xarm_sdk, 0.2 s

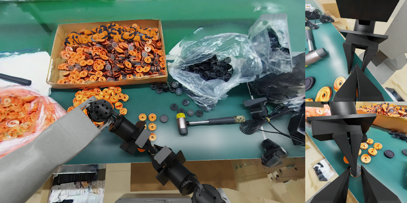R 400 19 14, 61 62 -49, 71 -70 0, 27. L 399 21 28, -47 -73 -50, -85 53 1, 0. Camera 345 23 547, 40 0 -92, 1 -100 0
right.set_servo_cartesian([399.5, 18.6, 14.0, -179.4, -60.5, 44.8])
right.set_gripper_position(258)
left.set_servo_cartesian([398.6, 21.3, 28.0, 178.4, -60.1, -120.9])
left.set_gripper_position(0)

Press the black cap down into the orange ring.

right.set_gripper_position(203)
left.set_servo_cartesian([400.9, 21.9, 32.3, 178.9, -59.9, -121.2])
